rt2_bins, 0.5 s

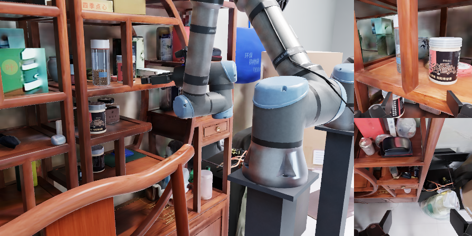R 374 -375 415, 49 -2 -87, -3 -100 1, 88. L 546 216 182, 88 47 -12, 47 -88 -1, 84. Camera -292 985 311, 65 -73 -23, -75 -67 0

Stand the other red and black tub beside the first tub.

0 128 128 128 128 128 128 0 161 99 130 129 128 163 11
